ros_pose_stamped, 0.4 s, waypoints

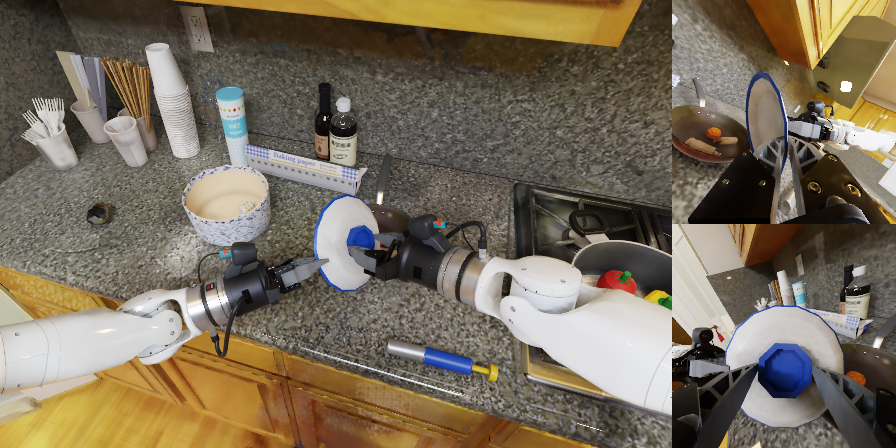R 538 32 151, 43 85 -30, 80 -51 -32, 60. L 477 91 150, 50 -85 16, -74 -32 59, 4. Camera 87 -15 668, 68 15 -72, 21 -98 0
right_pose: {position: {x: 0.5381, y: 0.0320, z: 0.1514}, orientation: {x: -0.747, y: -0.302, z: -0.445, w: 0.391}}
right_gripper: {position: 0.0598}
left_pose: {position: {x: 0.4766, y: 0.0910, z: 0.1496}, orientation: {x: 0.634, y: -0.130, z: 0.509, w: 0.567}}
left_gripper: {position: 0.0038}

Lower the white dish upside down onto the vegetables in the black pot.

right_pose: {position: {x: 0.5379, y: 0.0312, z: 0.1499}, orientation: {x: -0.749, y: -0.301, z: -0.442, w: 0.392}}
right_gripper: {position: 0.0189}
left_pose: {position: {x: 0.4767, y: 0.0905, z: 0.1496}, orientation: {x: 0.636, y: -0.127, z: 0.508, w: 0.567}}
left_gripper: {position: 0.0261}
